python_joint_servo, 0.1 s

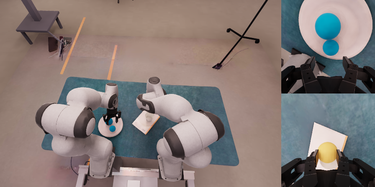R joints 4 -18 21 -159 10 141 -5, 342 -103 159, -1 -1 -100, -40 -92 1, 37. L joints -15 -13 2 -164 -2 123 -86, 220 193 102, -47 7 -88, 42 -86 -29, 59. Camera -198 -39 1205, 53 2 -85, 4 -100 0
right.servo_j([0.076, -0.319, 0.362, -2.775, 0.169, 2.457, -0.094])
right.gripper.move(0.037)
left.servo_j([-0.257, -0.227, 0.040, -2.857, -0.035, 2.142, -1.495])
left.gripper.move(0.059)

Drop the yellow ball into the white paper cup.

right.servo_j([0.146, -0.439, 0.370, -2.881, 0.240, 2.451, -0.082])
right.gripper.move(0.023)
